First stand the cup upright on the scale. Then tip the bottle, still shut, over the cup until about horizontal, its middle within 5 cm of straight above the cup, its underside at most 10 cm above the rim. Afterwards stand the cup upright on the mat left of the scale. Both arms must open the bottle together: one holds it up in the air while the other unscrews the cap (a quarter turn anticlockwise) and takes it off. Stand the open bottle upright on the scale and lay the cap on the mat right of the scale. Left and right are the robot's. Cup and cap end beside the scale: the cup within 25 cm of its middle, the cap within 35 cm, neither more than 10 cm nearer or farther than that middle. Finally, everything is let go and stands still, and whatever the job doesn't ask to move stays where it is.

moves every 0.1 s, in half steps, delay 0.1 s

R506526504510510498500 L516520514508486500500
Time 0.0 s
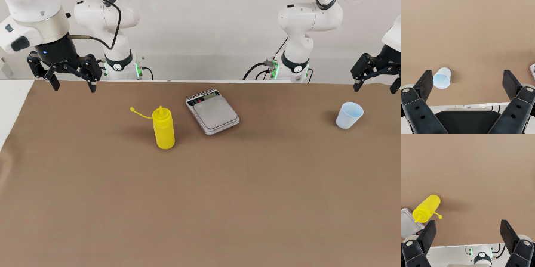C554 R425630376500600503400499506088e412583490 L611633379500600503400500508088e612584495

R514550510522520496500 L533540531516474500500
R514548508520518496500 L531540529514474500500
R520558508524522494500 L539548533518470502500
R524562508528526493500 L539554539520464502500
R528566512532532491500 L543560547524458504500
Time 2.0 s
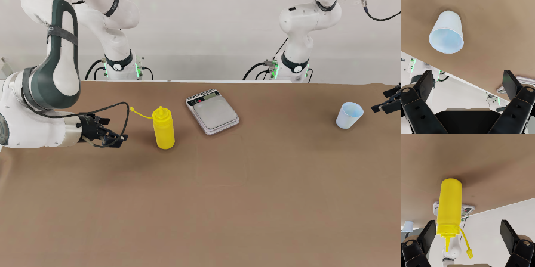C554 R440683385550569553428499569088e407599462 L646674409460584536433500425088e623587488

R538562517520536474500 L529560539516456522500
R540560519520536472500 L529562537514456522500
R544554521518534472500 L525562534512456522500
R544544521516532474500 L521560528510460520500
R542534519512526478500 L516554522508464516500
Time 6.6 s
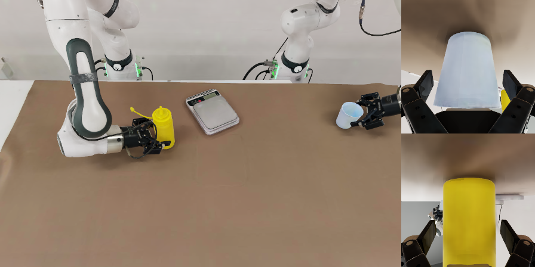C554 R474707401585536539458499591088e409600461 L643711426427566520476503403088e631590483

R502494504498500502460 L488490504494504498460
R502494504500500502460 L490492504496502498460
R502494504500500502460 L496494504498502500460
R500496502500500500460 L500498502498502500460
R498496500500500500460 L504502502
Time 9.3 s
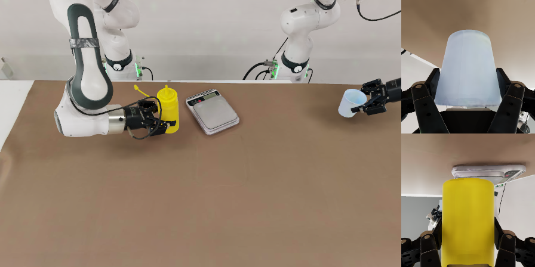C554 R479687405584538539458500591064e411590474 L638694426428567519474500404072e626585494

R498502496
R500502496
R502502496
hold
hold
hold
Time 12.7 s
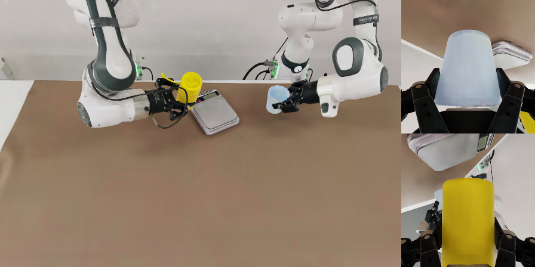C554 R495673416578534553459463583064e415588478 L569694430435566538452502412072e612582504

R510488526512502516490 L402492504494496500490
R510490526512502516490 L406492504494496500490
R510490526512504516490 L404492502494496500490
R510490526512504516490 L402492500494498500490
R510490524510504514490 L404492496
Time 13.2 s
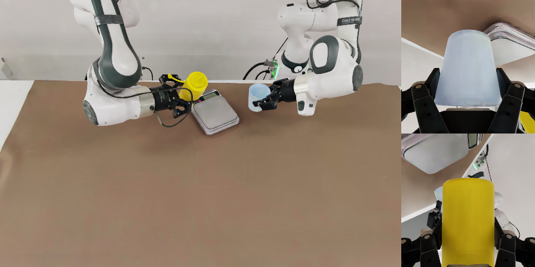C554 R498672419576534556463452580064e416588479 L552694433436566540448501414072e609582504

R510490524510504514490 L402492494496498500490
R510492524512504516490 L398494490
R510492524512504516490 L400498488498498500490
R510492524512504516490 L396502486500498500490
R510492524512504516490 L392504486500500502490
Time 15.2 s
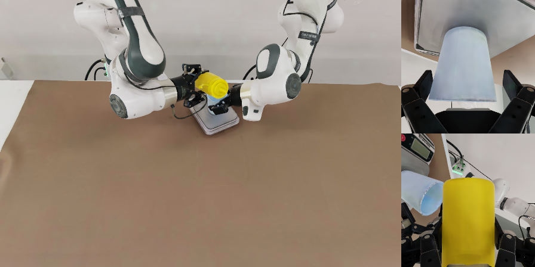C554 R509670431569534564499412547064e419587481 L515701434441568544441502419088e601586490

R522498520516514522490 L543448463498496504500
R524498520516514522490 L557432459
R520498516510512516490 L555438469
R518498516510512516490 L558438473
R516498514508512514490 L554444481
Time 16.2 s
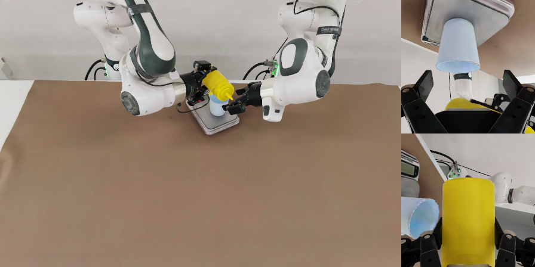C554 R514670435566534567519406529064e421587481 L526687422438566543443499418088e604585492

R514498510504510510490 L530474501
R518498514508510514490 L528476500
R520498516510512516490 L530474501
R522500516510512518490 L530474501
R520500514508512516490 L528478502
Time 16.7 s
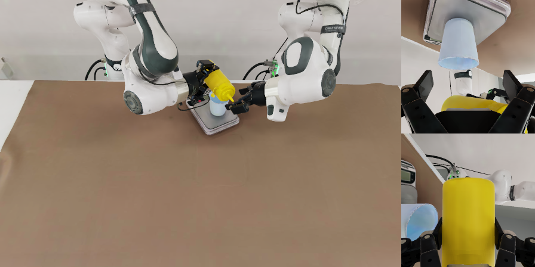C554 R516670437565534568526406522064e421587482 L528685421438565543442499418088e605585492

R518500512506510514490 L524482504
R512498510502510508490 L522484506
R510498506500508506490 L520486508
R506498504498508504490 L520486508
R506498504498508504490 L520486508
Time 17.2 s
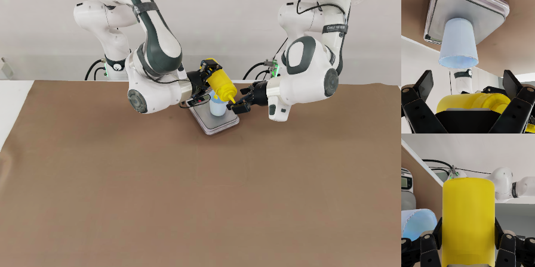C554 R517670438564534568532407517064e422587482 L529684420438566543442499418088e605585493

R506498504496508502490 L518486506
R506498504496506502490 L512490506
R504498506496506502490 L506496506
R500500508 L500504508
R496500508 L498508508
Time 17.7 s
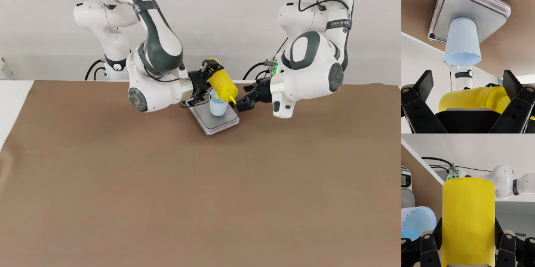C554 R519670438566535567533407517064e422587483 L532681420439567542443500418088e606584495

R494502506 L498508506
R494502502 L500506500
L500502496
L500500494
L498500496
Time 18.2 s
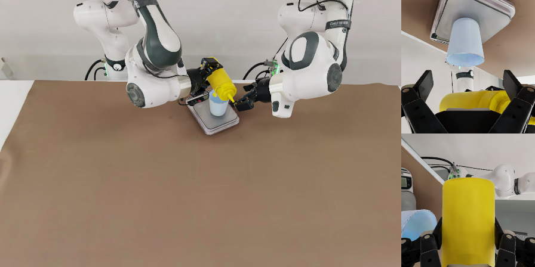C554 R518670439566537565534408517064e421586485 L532682422439567543443501418088e606584495

L498500496
L496500496
L498500496
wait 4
R494500494492494490490
R486502490482488482490
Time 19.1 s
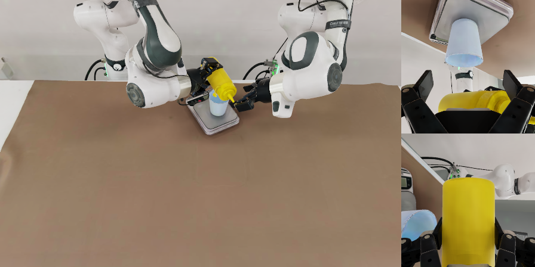C554 R518670439566537565534407518064e421586485 L532682421439567543443501418088e606584495

R478502486474484474490
R470502485473482472490
R464502485471480469490
R460502487471478467490
R456504489469476467490
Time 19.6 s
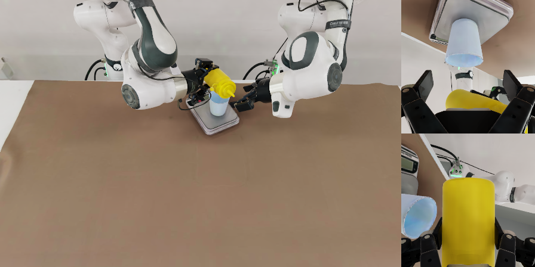C554 R515670436568536564516408536064e421586485 L532682421439567543443501418088e606584495

R452506489467474467490
R450508491467474469490
R450508491467474469490
R452508491467474471490
R452508493469474471490
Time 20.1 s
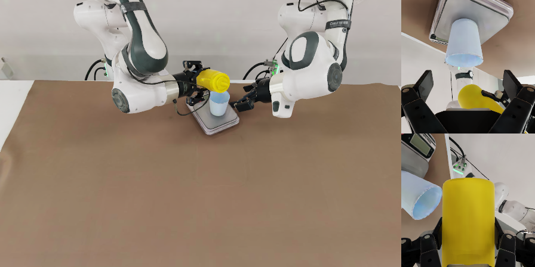C554 R510670433569535563490418556064e419586484 L532682421439567543443501418088e606584495

R452508493469474471490 L496502502
R452506491469474471490 L494504502
R452506489469474471490 L490506504
R452506489469474471490 L488510506
R452506489467474471490 L486512510
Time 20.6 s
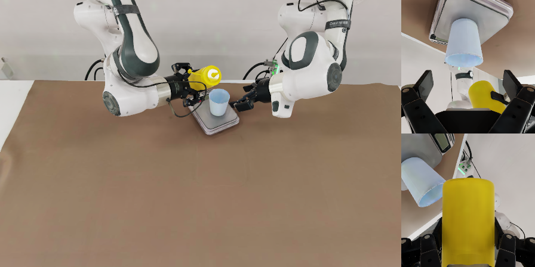C554 R504671431569535563468436570064e418586483 L532682421439567542443500418088e606584495

R452506487467474471490 L484516512
R452504487467472471490 L480520514
R450504485467472469490 L476522516
R452504485469474471490 L476520514
R454504485470474473490 L476520514
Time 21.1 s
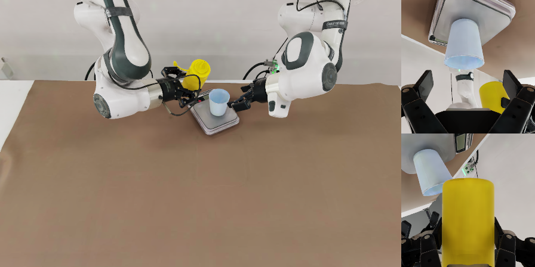C554 R498671429569535563449462577064e417586483 L530684423440568542442500418088e605584495

R458506489474476478490 L478516512
R462504491478478480490 L480516510
R464504491480480482490 L482514508
R464504491480480484490 L482514506
R468504493486484490490 L484512504
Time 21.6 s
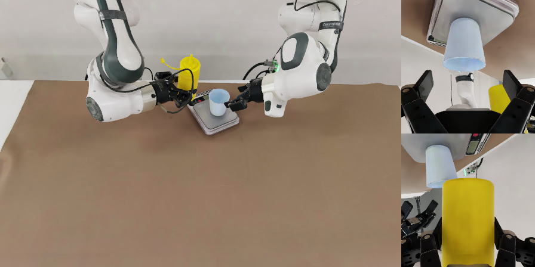C554 R494671427569535563438485577064e416587481 L528686424440568542442500418088e605584496

R468502493488484490490 L484512506
R466502493486482488490 L484512506
R466504493486482488490 L482514506
R470504495490484492490 L484512504
R474504498496488498490 L486510504
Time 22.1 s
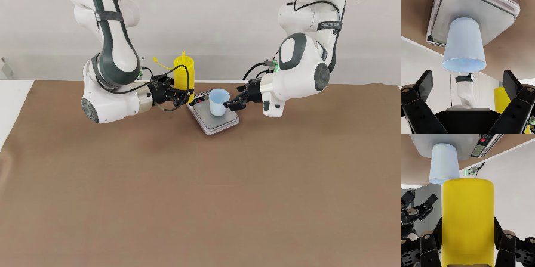C554 R491672426569535563433499574064e415587481 L527687425440568542442500418088e604584496

R478504500498490502490 L488510502
R480502500500490502490 L488510502
R480502500500490502490 L488510502
R480502500500490502490 L490508502
R484502498500492502490 L492508500
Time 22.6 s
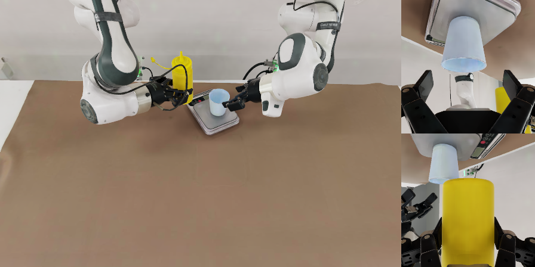C554 R490672426568535564431501573064e415587480 L526687426440568542443500418088e604584496

R490502498 L496506498
L498504496
L500502496
L500498494
L500496496
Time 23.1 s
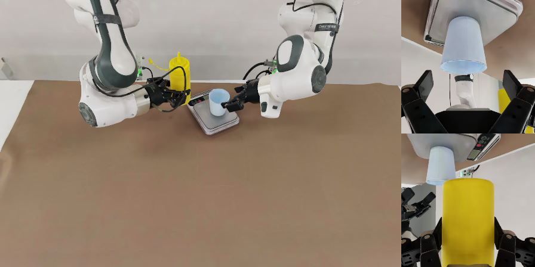C554 R488672425566535566429500571064e415588478 L525688426439567543443500418088e604584495

L498496496
L498496496
L498496498
L498496498
hold
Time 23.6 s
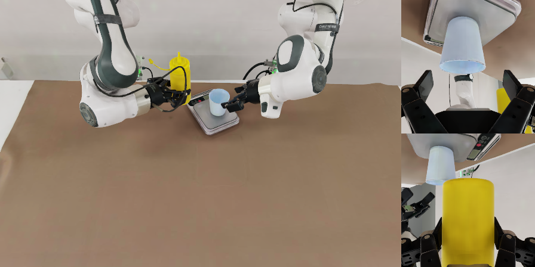C554 R488672425566535566429500571064e415588478 L525688425439567542443500418088e604584495

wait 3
L508504508
L516508514
L504520520
L491530530
L473544538
L461556541
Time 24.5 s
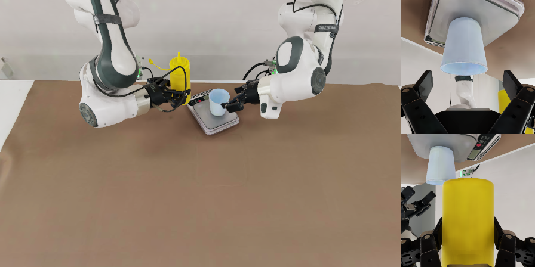C554 R488672425566535566429500571064e415588478 L525690427439566543443501418088e604585494

L461558539
L465552535
L476542528
L482532522
L492522516
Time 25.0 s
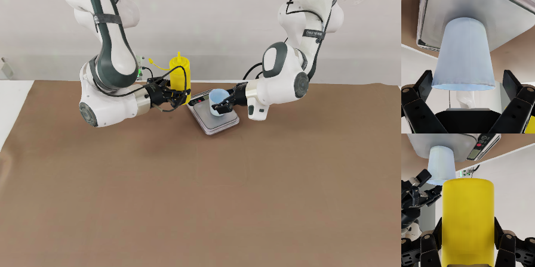C554 R488672425566535566429500571064e415588478 L517698432439566544443501418088e602586492

L498514512
L502510508
L502506506
L502506508496500500460
L504506508496500500460
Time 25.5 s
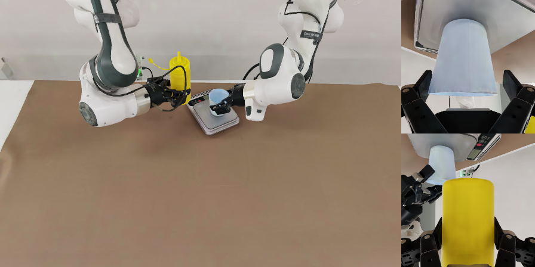C554 R488672425566536566429500571064e415588479 L516700433439566544443501418088e601586491

L504502506498500500460
L506500504498500500460
L506500504498500500460
L506500502498500500460
L506500502
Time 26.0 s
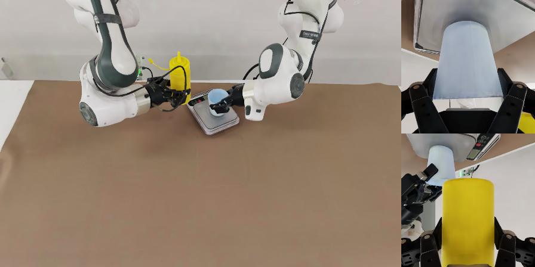C554 R488672426566535566429500571064e415588479 L516700434439566543442500418075e601586491

L506500502
L506500502
L506500502
L510480502
L512460502
L530450505500508498490
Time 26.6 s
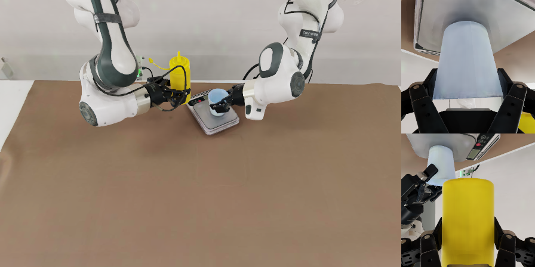C554 R488672426566535566429500571064e415588479 L516700434439567542442499418075e601586492

L544442507502514498490
R504502500 L570452511502524498490
R508504500 L590466510502530498490
R516506504 L602478508502534498490
R524508506 L606484508502536498490
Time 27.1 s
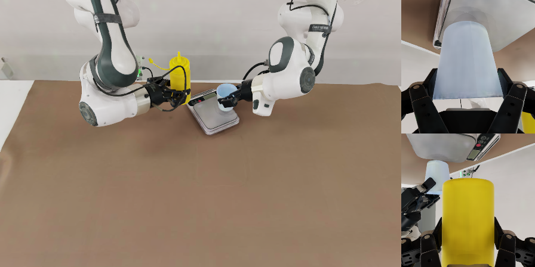C554 R488672426566536566429500571064e415588479 L526695436443567547435499424075e603584496

R532510509 L602486506502536498490
R538510509 L600484504502536498490
R542510509 L598482502502536498490
R550512509 L600488500502538498490
R558514509 L604494498502538498490
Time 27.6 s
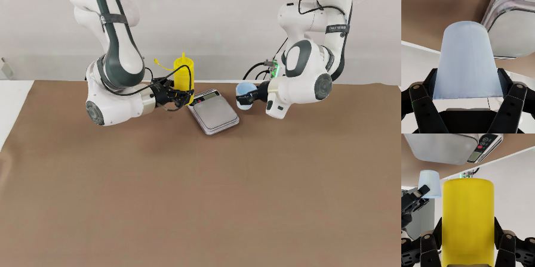C554 R491675427565538566428500570064e416588479 L544695439453567557421498438075e606584496

R562514507504504496490 L598498496504536498490
R568516507506504496490 L580518493504532496490
R570518507506504496490 L564536489504528496490
R584526509508504496490 L538554487506520496490
R596532512508504496490 L522568484508514496490
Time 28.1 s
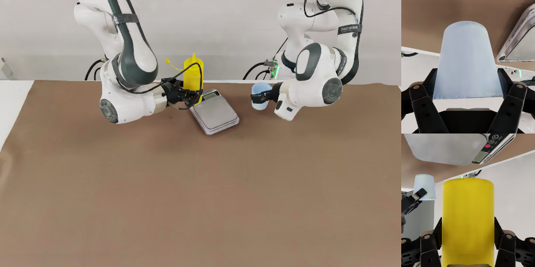C554 R498677430564539566428501570064e418588479 L558697441463569563412497452075e607584495

R606536514508504496490 L512578480506510496490
R600534512508504494490 L508562480504508496490
R590530510508502494490 L508542482504508496490
R572522503508504494490 L508520482502508496514
R560514495508504494490 L506508480500508496514
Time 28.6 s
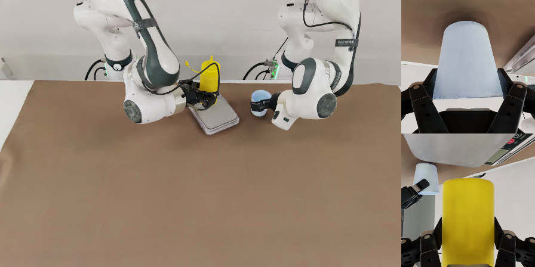C554 R513684435564539566428501570064e422590477 L559708441465566566411498455075e607587487

R544506489508504494490 L510496472500506494514
R536500487508504494490 L513488466500506494509
R532496485508504494490 L519470452502506494500
R530496485508504494490 L525452444504504494500
R530496485508502494490 L531432441502502494500
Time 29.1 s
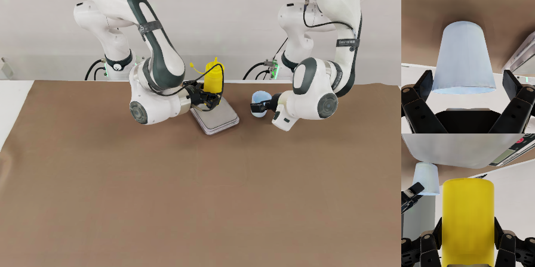C554 R516686436565539566429500570064e423591476 L560706438466568565410497457088e607587486

R530496485508502494490 L533420441500500492500
R526498486506502496490 L533418445498500490500
R520500490506500498490 L531408459494500486500
R510500496 L527398470488500482500
R504498498 L524392480484498480500
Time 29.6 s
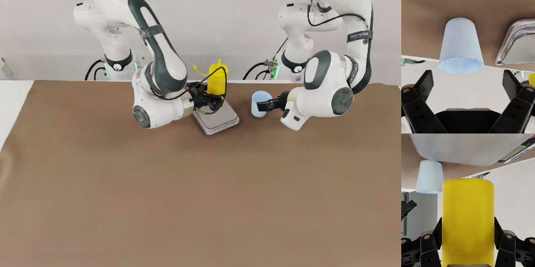C554 R520686434566536566430500571064e424592473 L563694428468571563409495458088e608586488

R498494502 L522392488480498480500
R496492504 L520402494482498482500
R494492506 L516416500484498482500
R494494506 L514432502488498484500
R494496504 L512446502492498484500
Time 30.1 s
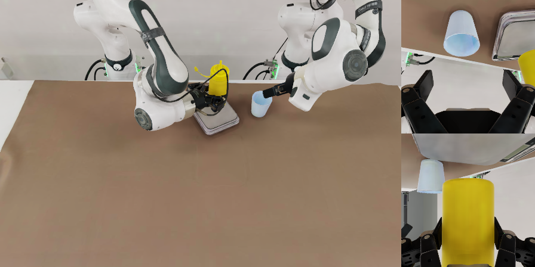C554 R521686433566535566429499571064e424593472 L565677425472580553409495459088e608583499

R494498504 L512456502496498486500
R494498504 L512464502498498488500
R494498502 L512466500498498488500
R494498502 L512468500498498488500
R494498502 L510466502498498488500
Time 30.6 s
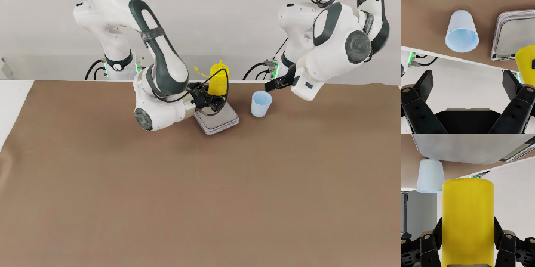C554 R521685433566535567429499571064e424593472 L565672425474583548409495459088e608582504

R494498504 L510464502498498488500
R494500504 L510468504498498488500
R494502504 L510474504500498488500
R494504504 L510480506502498488500
R496504504 L510482506502496490500
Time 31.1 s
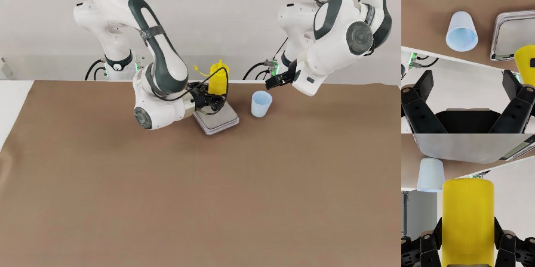C554 R520685433566535566429499571064e424593472 L565669424475585546409495459088e608582506

R498504504 L510484506504496490500
L510484506504496490500
L508486504502498492500
L504490500
L502494500
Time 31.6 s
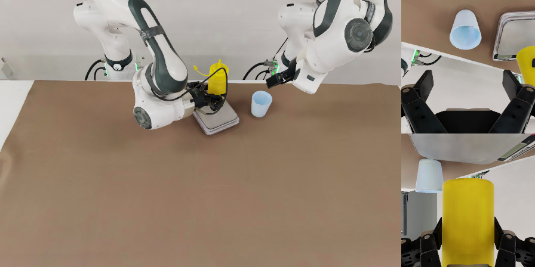C554 R520685434566535566429499571064e424593473 L566667425478585547409499458088e608582506

hold
hold
hold
hold
hold
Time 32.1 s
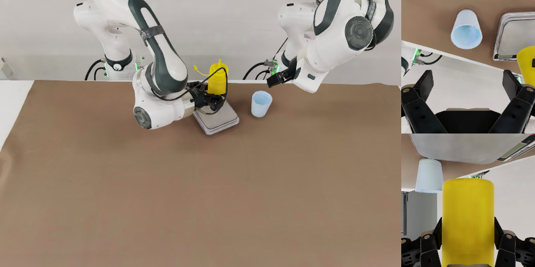C554 R520685434566535566429499571064e424592473 L567667425478586547409500458088e608582506

hold
L488490502496508498500
L476476502494514498500
L454450505488528496500
L436428507482538494500
L424418509476546494500
L418418509474550496500
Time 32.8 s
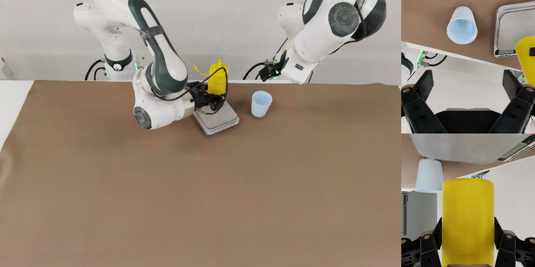C554 R520685434566535566429499571064e424592473 L560660426486589544405501469088e607582507

L420430507474550498500
L424442505476552500500
L426458503476552502500
L424468503478554502500
L420480503476554504500
